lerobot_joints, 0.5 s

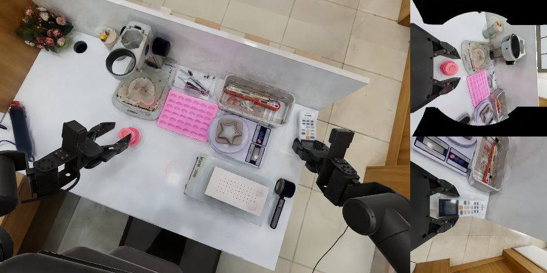R joints -74 -78 109 -106 -91 16 -17, 460 -360 25, 55 14 -83, 25 -97 0, 61. L joints 68 58 22 -152 59 29 29, 272 244 106, 68 -18 -71, -26 -97 0, 62. Camera 239 -54 780, 16 6 -99, 33 -94 0
{"right_j1.pos": -73.5, "right_j2.pos": -77.8, "right_j3.pos": 109.3, "right_j4.pos": -105.7, "right_j5.pos": -90.8, "right_j6.pos": 16.1, "right_j7.pos": -16.8, "right_grip.pos": 56, "left_j1.pos": 67.5, "left_j2.pos": 57.7, "left_j3.pos": 22.0, "left_j4.pos": -152.3, "left_j5.pos": 58.6, "left_j6.pos": 28.7, "left_j7.pos": 29.5, "left_grip.pos": 57}

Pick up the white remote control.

{"right_j1.pos": -81.6, "right_j2.pos": -86.1, "right_j3.pos": 104.1, "right_j4.pos": -115.1, "right_j5.pos": -94.7, "right_j6.pos": 27.8, "right_j7.pos": -18.8, "right_grip.pos": 44, "left_j1.pos": 67.5, "left_j2.pos": 57.7, "left_j3.pos": 22.0, "left_j4.pos": -152.3, "left_j5.pos": 58.6, "left_j6.pos": 28.7, "left_j7.pos": 29.5, "left_grip.pos": 57}
